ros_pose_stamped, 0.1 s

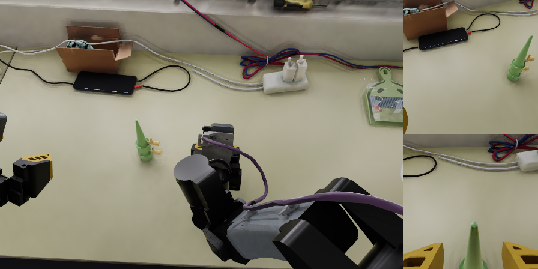R 364 7 81, 94 -1 -35, -1 -100 1, 38. L 259 317 215, 82 -31 -47, -34 -94 1, 93. Camera 1 7 699, 53 4 -84, 8 -100 0
right_pose: {position: {x: 0.3638, y: 0.0068, z: 0.0805}, orientation: {x: 0.821, y: -0.004, z: 0.571, w: 0.006}}
right_gripper: {position: 0.0378}
left_pose: {position: {x: 0.2587, y: 0.3167, z: 0.2147}, orientation: {x: 0.846, y: -0.146, z: 0.504, w: 0.095}}
left_gripper: {position: 0.0930}

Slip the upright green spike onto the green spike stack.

right_pose: {position: {x: 0.3730, y: 0.0099, z: 0.0688}, orientation: {x: 0.824, y: 0.008, z: 0.567, w: -0.002}}
right_gripper: {position: 0.0376}
left_pose: {position: {x: 0.2589, y: 0.3166, z: 0.2148}, orientation: {x: 0.846, y: -0.147, z: 0.504, w: 0.095}}
